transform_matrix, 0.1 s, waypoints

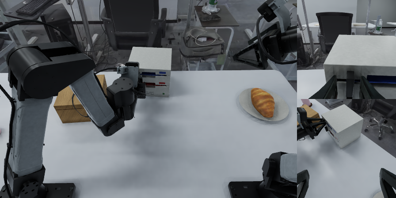R 275 -256 288, 55 63 -55, 75 -66 -2, 97. L 384 59 120, 99 -10 -2, -10 -99 1, 31. Camera -178 0 563, 70 1 -71, 0 -100 -2
right matrix: 0.373 0.750 0.546 0.275 0.403 -0.661 0.633 -0.256 0.836 -0.016 -0.548 0.288; gripper: 0.097
left matrix: 0.022 -0.100 0.995 0.384 0.011 -0.995 -0.101 0.059 1.000 0.013 -0.021 0.120; gripper: 0.031

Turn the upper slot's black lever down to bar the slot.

right matrix: 0.371 0.752 0.545 0.275 0.404 -0.659 0.634 -0.256 0.836 -0.015 -0.548 0.288
left matrix: 0.117 -0.131 0.984 0.333 -0.031 -0.991 -0.128 0.065 0.993 -0.016 -0.120 0.137; gripper: 0.065
